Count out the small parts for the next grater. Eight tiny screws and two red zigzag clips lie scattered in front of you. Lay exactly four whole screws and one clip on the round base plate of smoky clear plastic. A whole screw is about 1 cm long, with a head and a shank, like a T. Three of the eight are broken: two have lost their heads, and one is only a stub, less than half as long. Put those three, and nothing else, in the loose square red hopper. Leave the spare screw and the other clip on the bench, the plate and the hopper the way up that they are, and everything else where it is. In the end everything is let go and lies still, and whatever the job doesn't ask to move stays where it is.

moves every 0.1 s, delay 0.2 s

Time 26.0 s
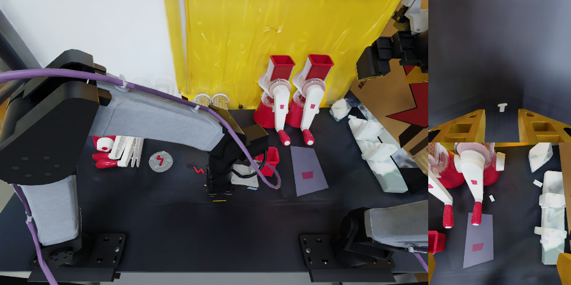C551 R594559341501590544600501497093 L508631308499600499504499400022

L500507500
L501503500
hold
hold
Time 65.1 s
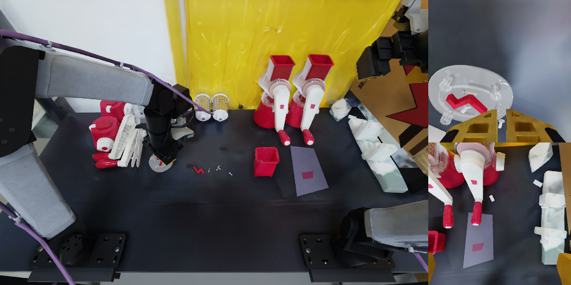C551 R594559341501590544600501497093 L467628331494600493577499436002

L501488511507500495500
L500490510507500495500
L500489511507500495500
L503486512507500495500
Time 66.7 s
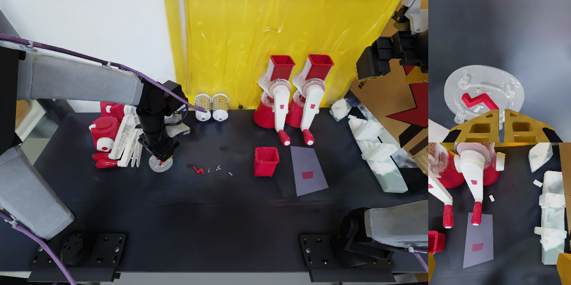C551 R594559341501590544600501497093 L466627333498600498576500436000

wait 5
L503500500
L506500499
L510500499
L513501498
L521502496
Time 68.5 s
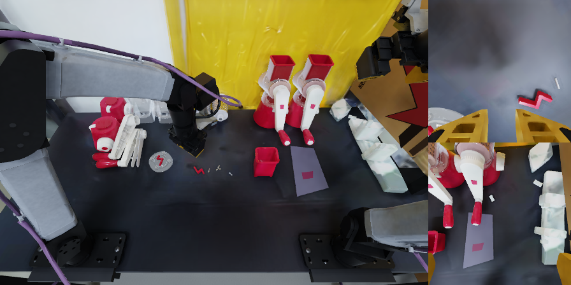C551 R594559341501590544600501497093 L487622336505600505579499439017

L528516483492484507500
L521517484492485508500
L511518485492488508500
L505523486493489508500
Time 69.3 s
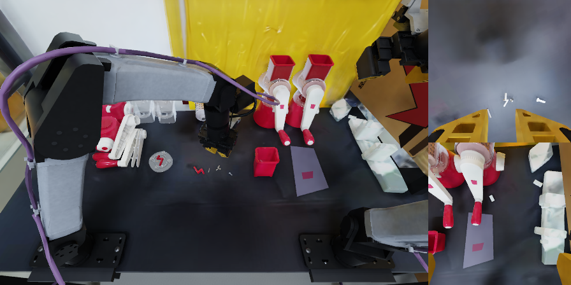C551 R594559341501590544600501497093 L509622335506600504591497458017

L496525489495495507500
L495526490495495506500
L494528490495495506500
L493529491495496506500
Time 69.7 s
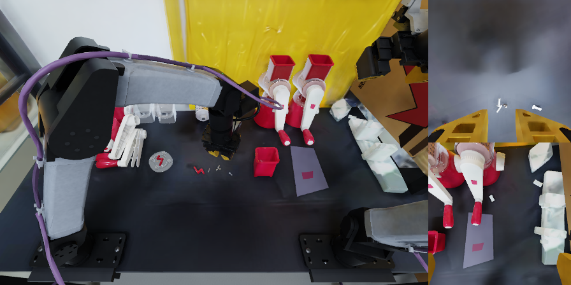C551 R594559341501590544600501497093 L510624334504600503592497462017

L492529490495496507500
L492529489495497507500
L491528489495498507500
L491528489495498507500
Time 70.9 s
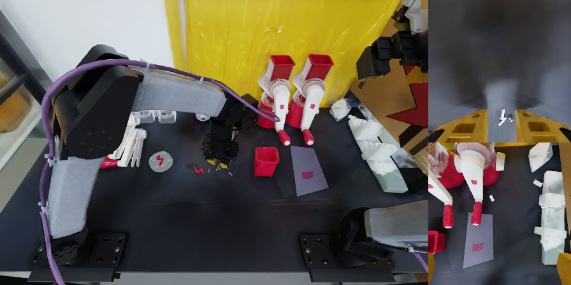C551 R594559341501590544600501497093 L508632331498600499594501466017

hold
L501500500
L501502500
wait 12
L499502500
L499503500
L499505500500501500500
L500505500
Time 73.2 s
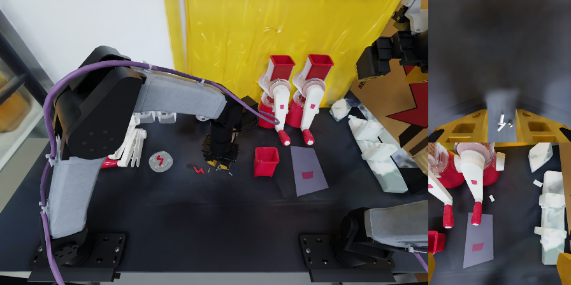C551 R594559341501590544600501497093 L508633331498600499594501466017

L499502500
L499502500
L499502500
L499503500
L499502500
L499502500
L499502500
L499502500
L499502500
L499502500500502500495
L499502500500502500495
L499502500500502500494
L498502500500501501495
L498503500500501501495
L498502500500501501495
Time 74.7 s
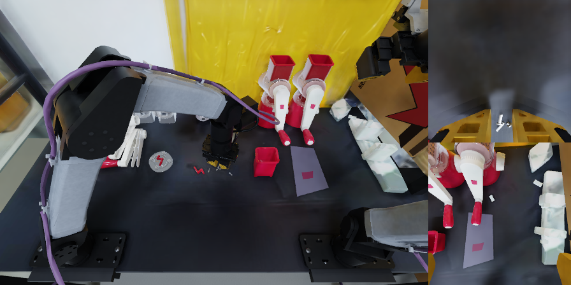C551 R594559341501590544600501497093 L508633331499600499594500466011

L499502500500501501495
L499502500
L499502500
L499502500
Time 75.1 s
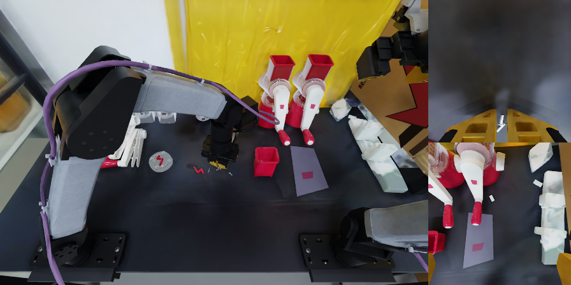C551 R594559341501590544600501497093 L508633331499600499594500466004

L499502500500501500507
L499502500
L499502500
L498502499
L498502499
L498502499
L498502499
L498502499
L498502500
L498502499
L498502499
L498502499
L498502499
L498499500
L499497500
L500492500
L501487501
L501478502
L501469503
L488465505
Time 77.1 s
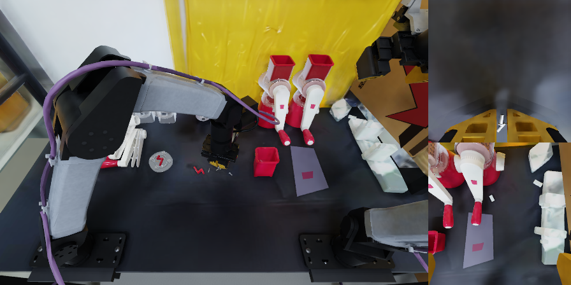C551 R594559341501590544600501497093 L508633331499600499594500465004

L473464505
L469466503
L461465504
L459467506502499497500
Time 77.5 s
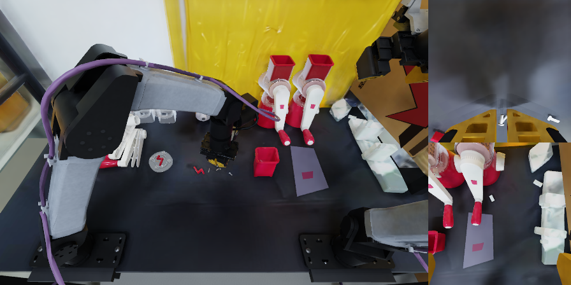C551 R594559341501590544600501497093 L507631331498600498593501464004

L457471504502500497500
L458473507503500497500
L461474509504500495500
L463475510505501495500
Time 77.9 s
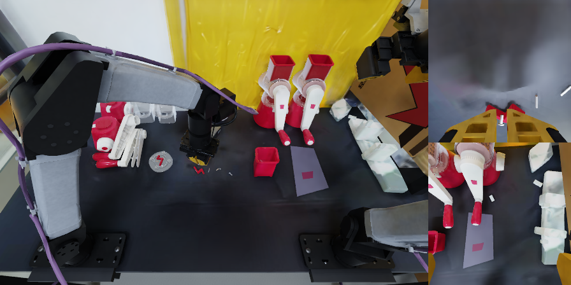C551 R594559341501590544600501497093 L493628331495600495594503465004

L464477511506501494500
L469478511506501494500
L473480510506501495500
L482480510506501495500
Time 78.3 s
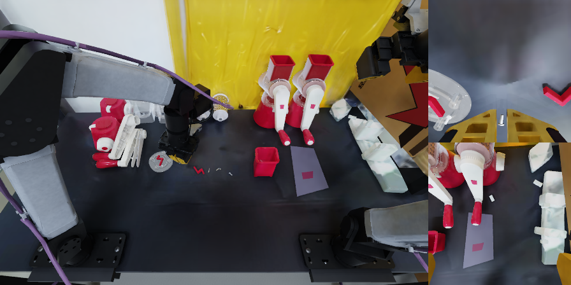C551 R594559341501590544600501497093 L479627331494600493594503466004

L487483509507502495500
L489485509507501495500
L489487509506501495500
L491486511506500495500
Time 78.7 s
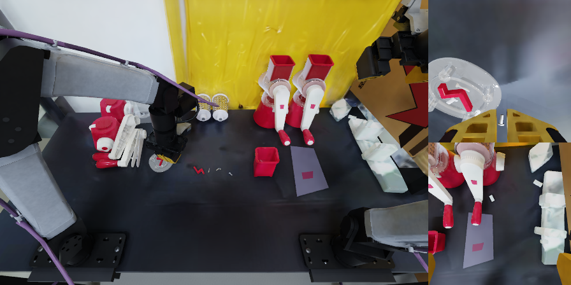C551 R594559341501590544600501497093 L470627331495600493594502465004

L493485511507500495500
L497483509507500495500
L498484509507500496500
L498486509507499496500
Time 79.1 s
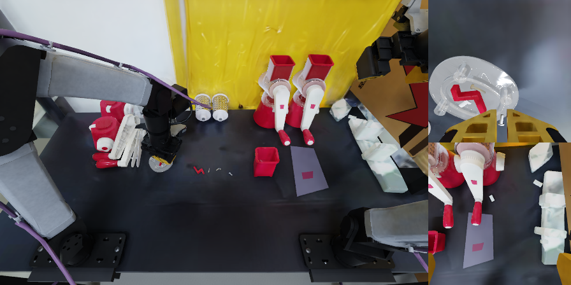C551 R594559341501590544600501497093 L467629331495600493594502465004

L497488509506499496500
L497488509506499496500
L499485510506499496500
L500484510506499496500
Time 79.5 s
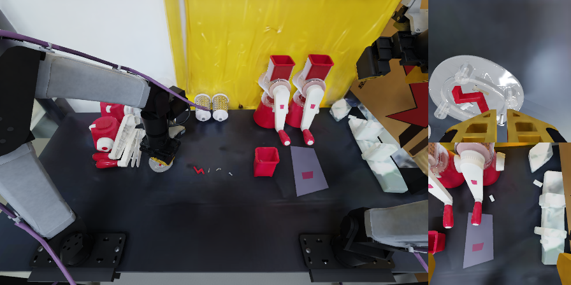C551 R594559341501590544600501497093 L466630331496600493593502464003

L501483510506499496500
L501483510506498496500
L501483509506498496500
L501483509506498496500
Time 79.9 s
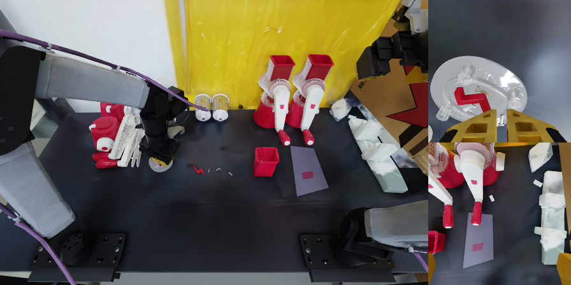C551 R594559341501590544600501497093 L465630331496600493593501464003

L501485508506499497500
L502489505504499498500
L501495503
L501498502
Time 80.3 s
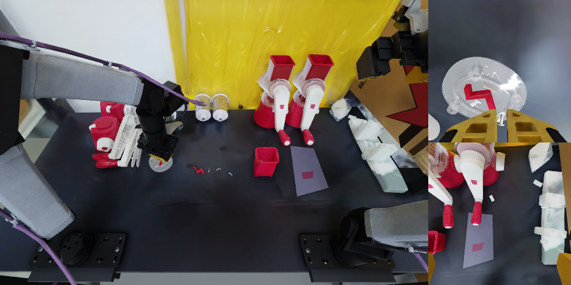C551 R594559341501590544600501497093 L465627333499600497594500465003

L501499502
L501499502
L501499502
L501499502
L501499501
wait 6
L500502501
L500504502
L500507502
L500510503
L500511502
L499510501
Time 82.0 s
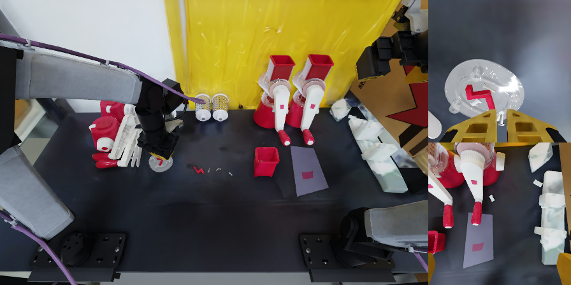C551 R594559341501590544600501497093 L466626334500600499594500465003

L498510500
L497510499
L497510498
L497510498
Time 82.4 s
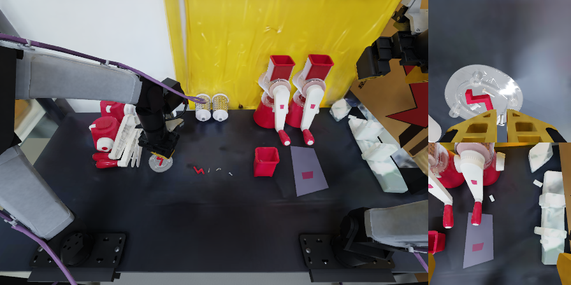C551 R594559341501590544600501497093 L466626335500600500594500465003

L497510497
L498508497
L498505497
L498503497
L498502497
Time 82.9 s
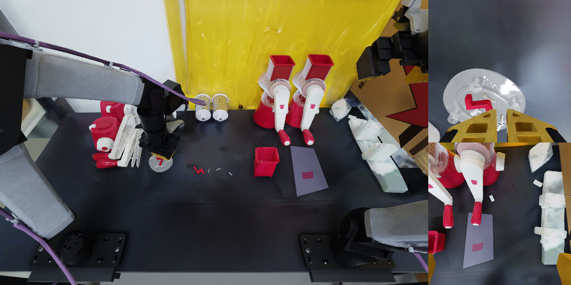C551 R594559341501590544600501497093 L466628335500600499594500466003

L498502498
hold
hold
hold
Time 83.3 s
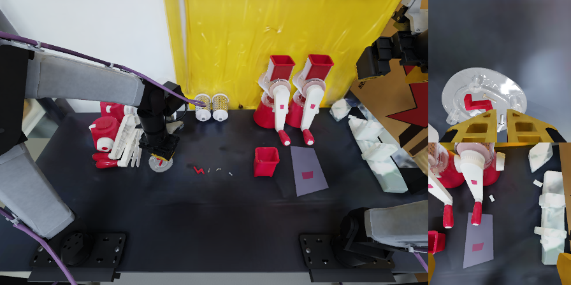C551 R594559341501590544600501497093 L466629334499600499594500466003

hold
L500500499500500500514
L500500499500500500506
hold
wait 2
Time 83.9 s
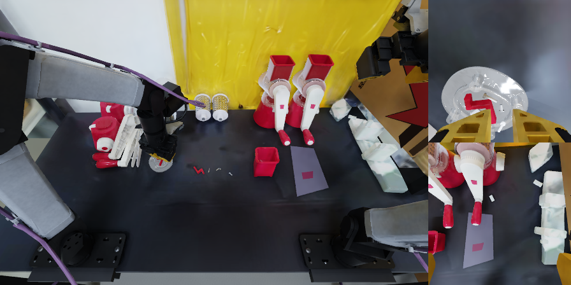C551 R594559341501590544600501497093 L465629334499600498594500466011

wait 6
R497502499500498500500 L501496501
R494503499499497500500 L501493501
R490506498499494500500 L501487501
R485508497498491500500 L502482501
R476513495497485500500 L502470502
R469514493497481500500 L503458503
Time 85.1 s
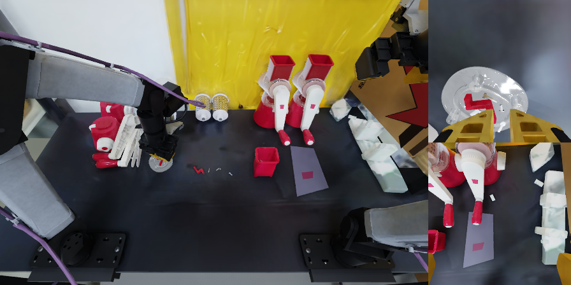C551 R593560341500590543600501499093 L465629334499600498594500466008

R465514492497479500495 L500448502502502499500
R466513492498479500495 L496442498503504499500
R469511493499481500494 L492443495503505499500
R470511494499481500494 L479450491503506499500
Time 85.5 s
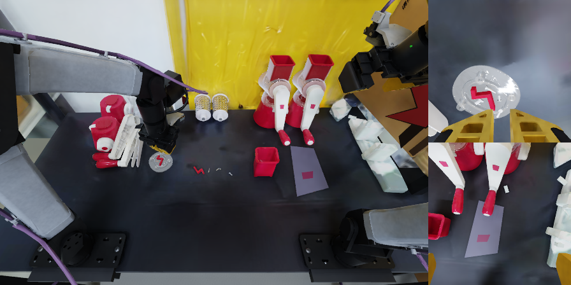C551 R585566339494593537599501515091 L467620337500600500594500465008

R470511495500481500494 L467458487503507499500
R470511495500481500494 L459462484503507499500
R470512495500481500494 L456469481503508499500
R470511495500482500494 L456477478502510500500
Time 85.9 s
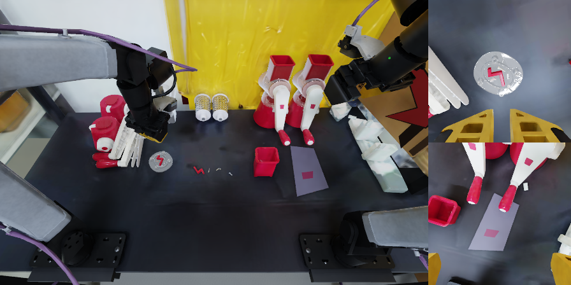C551 R578570337489594532595501531084 L464609337503600505593499463008

R470511495499482500494 L456482477502511500500
R478507496500487501494 L470487481501510500500
R479508497500486501494 L472486482502510498500
R477511496499485500494 L470485482502510497500
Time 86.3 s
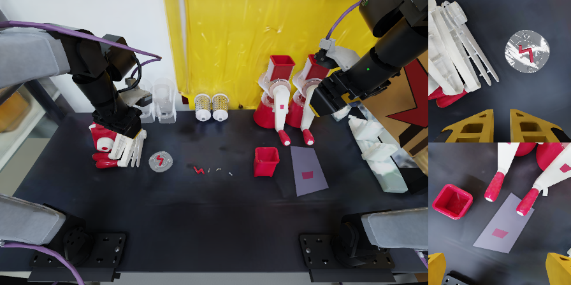C551 R568574335485595526587501549074 L448600333504599511591501459008

R471514495498482500494 L463483479502510496500
R477511496498486500494 L474485482502509497500
R477513497498486500494 L478486481502512497500
R475516497497485499494 L476487480501513496500
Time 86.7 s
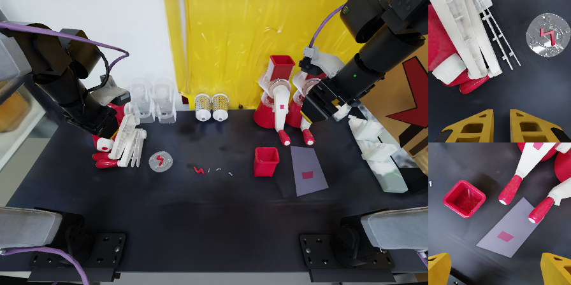C551 R562576333482596523580500561066 L436596331505599516590502457008

R471519495496483499494 L471486480502511495500
R467522495496480498494 L470485479503511495500
R464524494496477497494 L475484480504514495500
R460526493496475496494 L483485483503513495500
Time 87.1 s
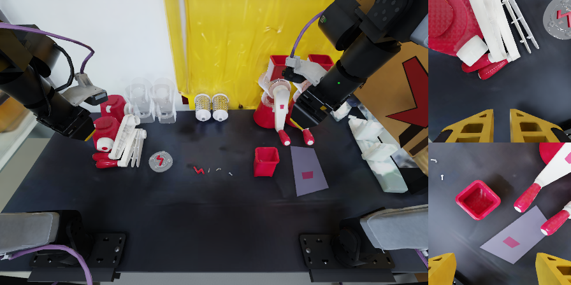C551 R556579332481596519571500570059 L426594328507598517588502453008

R459526493496474496494 L490485487503513496500
R460527493496474495494 L501485492504511496500
R461527493497474495494 L505486496504509497500
R463529494498474494494 L507487497503506497500
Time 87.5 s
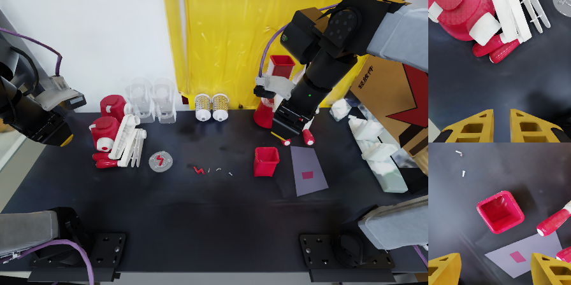C551 R542586329481598509550502587050 L416592323510598518585500448008

R464529496499474494494 L507487497503504497500
R466532498499474494494 L507487497503503497500
R468533500500474493494 L506488497503502497500
R469534502501473494494 L505490498502502498500
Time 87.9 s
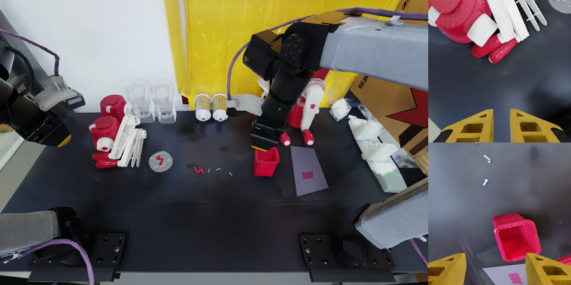C551 R530595326484599501525503597042 L416592323512598518583500444008

R469534504502473494494 L504493498
R468533505502472495494 L502497499
R467532506503472495494
R469530506503473495494
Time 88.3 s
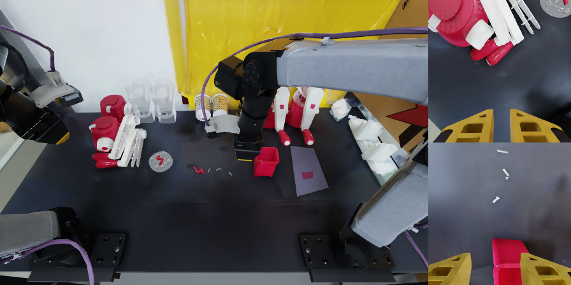C551 R521606325491599495500505600034 L417589322514597520582500442008

R473527505503475496494
R479523504503479496494
R485521504503482496494
R489519503502485496494
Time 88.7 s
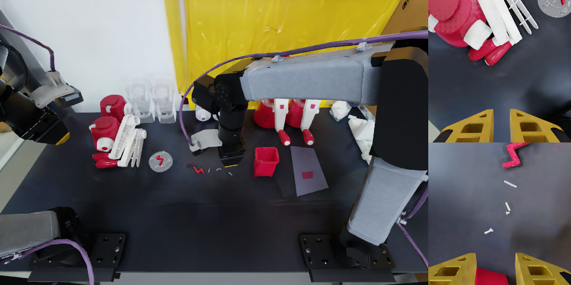C551 R512616326496600495475504597025 L418589322515597519581499442008

R492517502502487497500
R493516501501489497500
R494514500501490497500
R496513499500492496500
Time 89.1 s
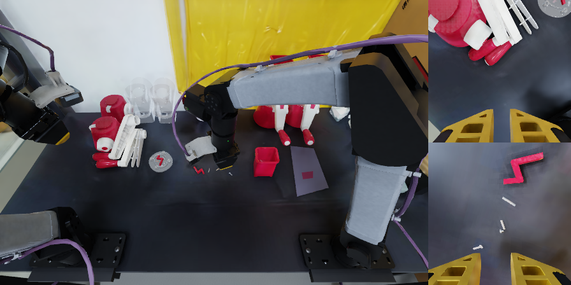C551 R509621327498600497463502593019 L418589322515597519581499442008

R498513498500492496500
R499512499501493496500
R499513499501492497500
R500513497500493496500
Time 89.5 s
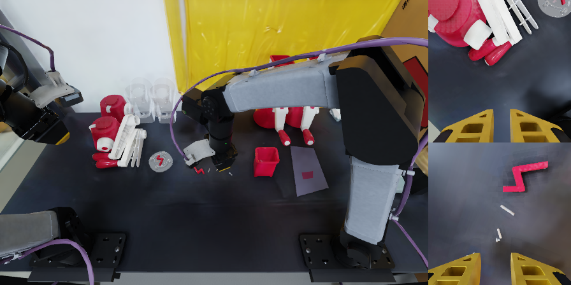C551 R508623327498600498457501590019 L418589322515597519581499442008

R502513496499495496500
R504512495498496495500
R504511494498497496500
R504510494498497496500
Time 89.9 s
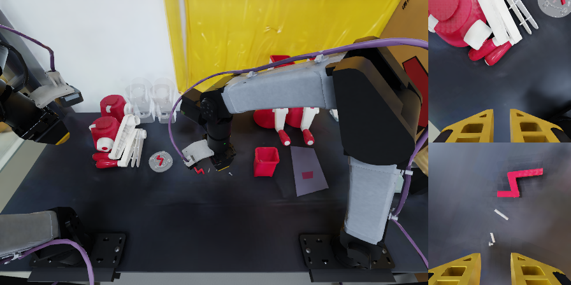C551 R507624328498600499454499589019 L418589322515597519581499442008

R505510494498498495500
R505510494498498496500
R505507495498499497500
R504503496
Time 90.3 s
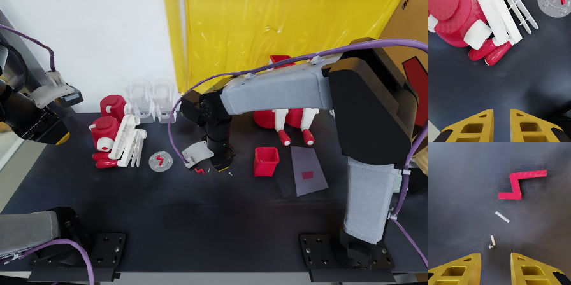C551 R507626328499600499453500588019 L418589322515597519581499442008

R502501498
R502500499
R502500498
R502500498
R502500499
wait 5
R501502499
R500504500
R499507501500499499500
R498509502
R497508502
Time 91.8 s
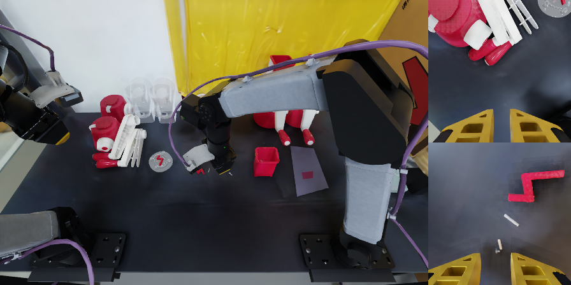C551 R508627326501600497452503588019 L418589322515597519581499442008

R496504502
R495501503
R495500503
R495500503
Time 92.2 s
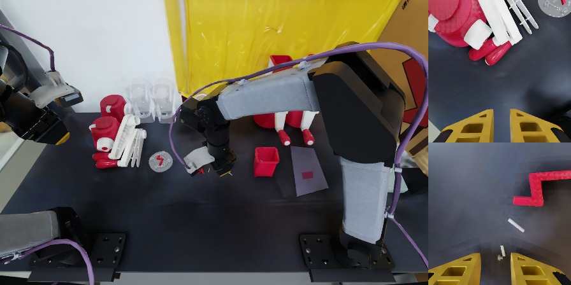C551 R508629326503600496451505587019 L418589322515597519581499442008

R495500503
R495500503
R495500503
R496500502
R497500502
R498500501
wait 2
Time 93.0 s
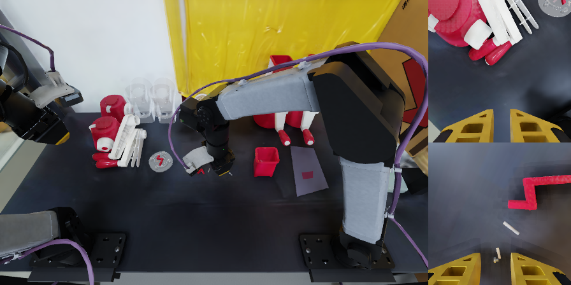C551 R507629327502600497451503587019 L418589322515597519581499442008

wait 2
R501503501
R501506501
R501509501
R502510501
R502509500
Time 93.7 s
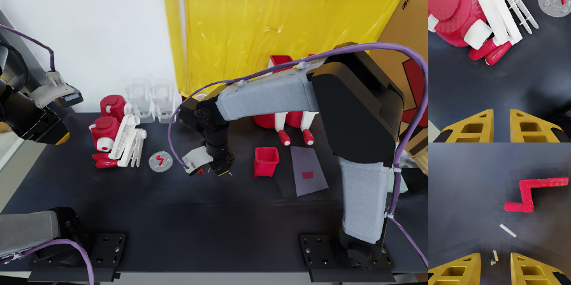C551 R507630327501600498451503587019 L418589322515597519581499442008

R502507501
R502507500
R503506500
R503506500
R503506500
R503506500
R503507500
R503506500
R503506500
R503506500
R503507500
R503506500
R503506500
R503506500500500500495
R503506500500500500495
R503506499499500499494
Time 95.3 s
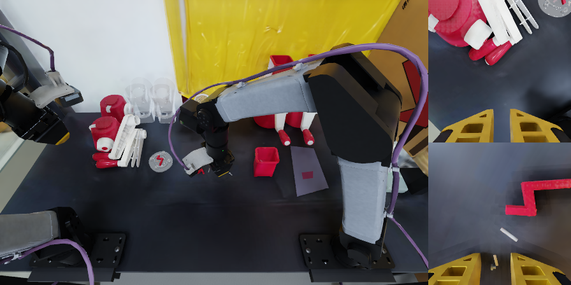C551 R507631327501600498451503587019 L418589322515597519581499442008

R504506498499500499495
R504506498499500499495
R504506498499500499495
R504506497498500499495
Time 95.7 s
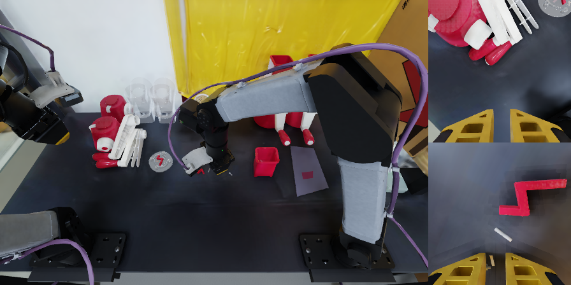C551 R506631328501600499450501587010 L418589322515597519581499442008

R505506496498500499495
R504505496
R505505496
R505505496
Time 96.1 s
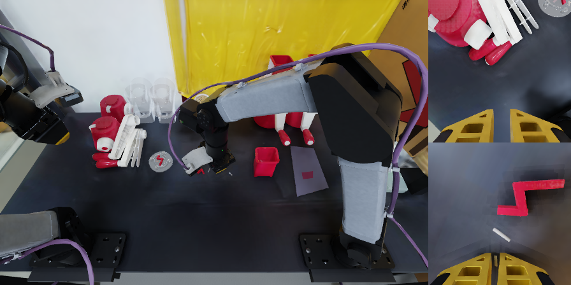C551 R506631328500600500450500587002 L418589322515597519581499442008

R505505496498501499507
R505505496
R505505496
R505505497
R505505496
R505505496
R505505497
R505505497
R505505496
R505505496
R505505497
R505505497
R505505496
R504502497
R504499497
R503494498
R502488498
R503476499498504499500
R505464501498507499500
R518450502498514499500
R532441503499521500500
R550436501499527501500
R561433502500531502500
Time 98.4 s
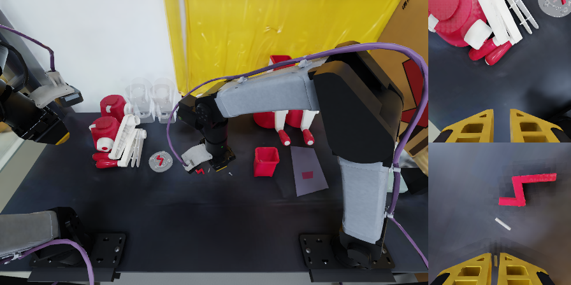C551 R506628328502600499452502587002 L418589322515597519581499442008

R563448497499529501500
R557465493498525499500
R547478491497520499500
R534483492498515499500
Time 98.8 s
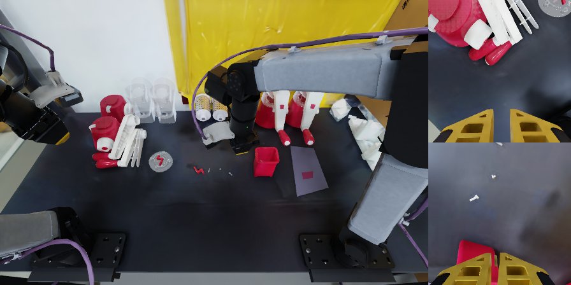C551 R523612331500600500478500597002 L418589322515597519581499442008

R528484495499513500500
R524485496500512501500
R524486497501511502500
R522486497501510502500
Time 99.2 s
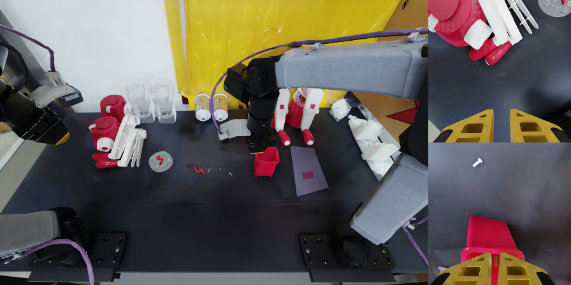C551 R533611331502600497490503599002 L418589322515597519581499442008

R517486499502509502500
R511485500502508503500
R509487500502507503500
R509489501503508503500
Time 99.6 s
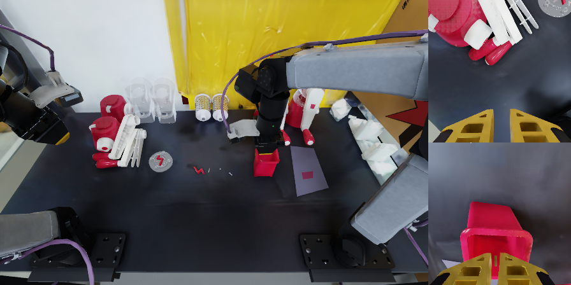C551 R538612331503600496496505600002 L418589322515597519581499442008

R509490501503508503500
R507490503504508504500
R504487504505507504500
R502485504505506504500
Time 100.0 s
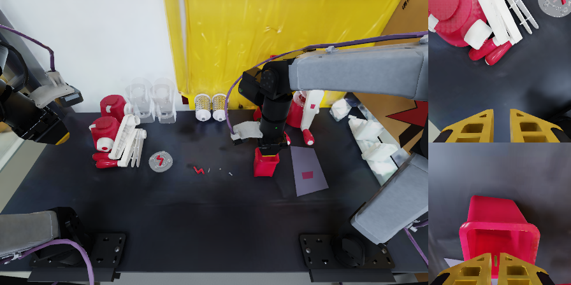C551 R541614330504600494500506600002 L418589322515597519581499442008

R501484504505505504500
R501484504504505504500
R501484503504505504500
R501484503504505504500
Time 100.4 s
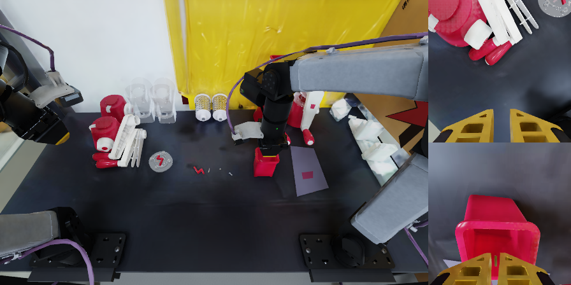C551 R541614330504600494501506600002 L418589322515597519581499442008

R501486502503504503500
R500491501502502502500
R499496500
R499497499
